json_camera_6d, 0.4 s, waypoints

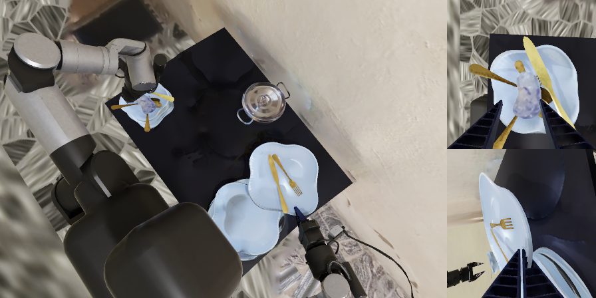R 259 214 982, -15 -69 70, 9 70 71, 5. L -317 -199 1036, -33 8 94, 71 -63 31, 57. Camera 1098, 0 -25 -97
{"right": {"position": [0.259, 0.214, 0.982], "rotation": [0.984, -0.172, 0.042, 0.092, 0.699, 0.709], "gripper": 0.005}, "left": {"position": [-0.317, -0.199, 1.036], "rotation": [-0.614, -0.774, -0.153, 0.715, -0.628, 0.308], "gripper": 0.057}}

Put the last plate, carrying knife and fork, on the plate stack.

{"right": {"position": [0.154, 0.319, 0.959], "rotation": [0.984, -0.172, 0.039, 0.095, 0.701, 0.707], "gripper": 0.000}, "left": {"position": [-0.317, -0.199, 1.036], "rotation": [-0.614, -0.774, -0.152, 0.715, -0.628, 0.307], "gripper": 0.056}}
